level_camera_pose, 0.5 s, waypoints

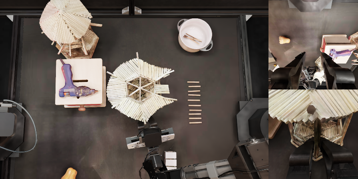R 38 805 53, -20 34 92, 97 -1 22, 5. L -320 625 11, 26 97 1, -3 -1 100, 32. Camera 871, 1 99 16, 100 -1 0
R510701263480534592597499522005 L420656253526597501497499600032

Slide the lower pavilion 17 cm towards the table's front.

R509701262479534591597499523036
